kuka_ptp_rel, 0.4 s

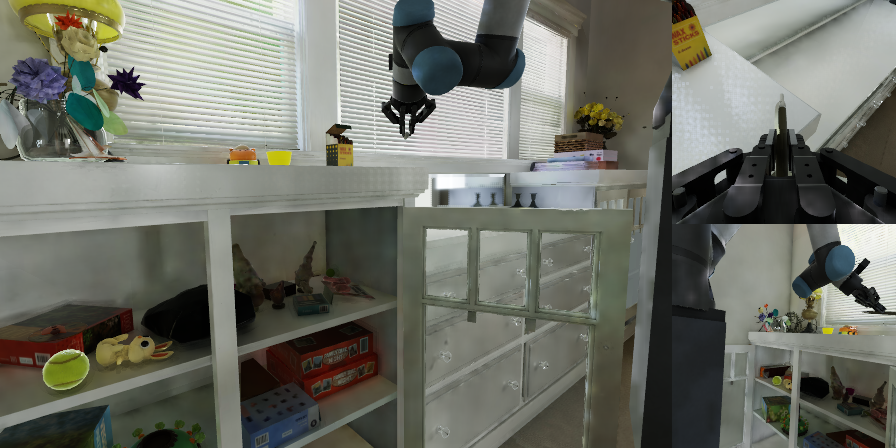R joints -216 -58 127 -207 -110 17, 519 -314 482, 37 -69 -63, -88 -47 1, 10. Camera 120 539 349, 59 -80 -11, -81 -59 -2

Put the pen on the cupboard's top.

PTP_REL {A1 1.18, A2 10.80, A3 -8.45, A4 -2.19, A5 -1.05, A6 1.08}
GRIP(0.0)
